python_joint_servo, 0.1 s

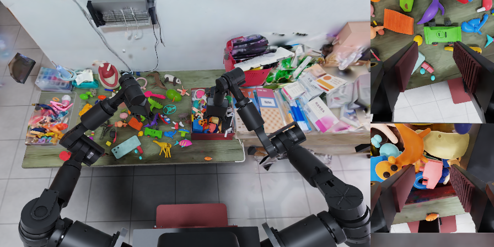R joints -39 88 88 -68 19 111 42, 520 -127 111, 0 0 -100, -19 -98 0, 48. L joints 23 77 -58 -74 -54 112 -45, 511 223 176, 1 -1 -100, -28 -96 1, 47. Camera 11 16 1253, 41 0 -91, -2 -100 -2
right.servo_j([-0.684, 1.531, 1.539, -1.189, 0.340, 1.944, 0.738])
right.gripper.move(0.048)
left.servo_j([0.403, 1.346, -1.010, -1.290, -0.942, 1.948, -0.785])
left.gripper.move(0.047)

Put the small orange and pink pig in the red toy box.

right.servo_j([-0.666, 1.554, 1.588, -1.309, 0.311, 2.087, 0.983])
right.gripper.move(0.049)
left.gripper.move(0.048)
